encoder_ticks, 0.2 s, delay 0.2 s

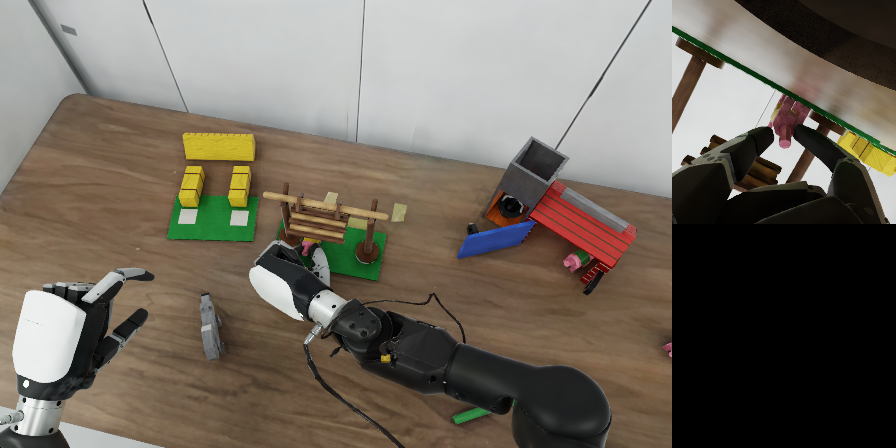R joints -56 -15 86 12 -115 -3 13, 500 81 35, 97 -5 -24, -8 87 -48, 15, tips -7 137 176, -5 173 171, -12 129 110, -34 125 105, -51 127 109. L joints 24 21 4 -42 55 4 2, 327 247 165, 64 -48 -60, 64 -11 76, 45, tips 55 123 171, 51 189 164, 41 132 105, 62 129 97, 78 128 96. Camera 169 -42 764, 46 10 -88, 22 -98 0
1413,1874,3031,2183,740,2016,2196,15,-7,137,176,-5,173,171,-12,129,110,-34,125,105,-51,127,109,2321,2292,2093,1573,2678,2089,2068,45,55,123,171,51,189,164,41,132,105,62,129,97,78,128,96

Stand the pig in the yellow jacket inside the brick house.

1408,1874,3031,2185,747,2013,2188,0,-6,141,175,-4,169,169,-12,129,110,-34,125,105,-51,127,109,2321,2292,2093,1573,2678,2089,2068,49,55,123,171,51,189,164,41,132,105,62,129,97,78,128,96
